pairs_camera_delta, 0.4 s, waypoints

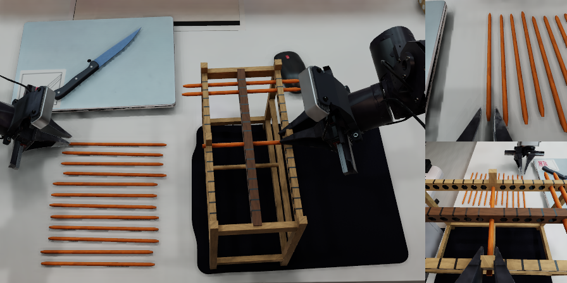R 113 -9 729, -86 31 41, -7 -86 50, 12. L -282 -6 926, 78 30 54, 0 88 -48, 14. Camera 830, 1 -49 -87

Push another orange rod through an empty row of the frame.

R: position x=+0 y=+0 z=+0 rotation rx=-0.5 ry=-0.1 rz=+0.3 grip=-12 | L: position x=+11 y=+8 z=+20 rotation rx=+0.5 ry=-0.2 rz=+0.0 grip=-1
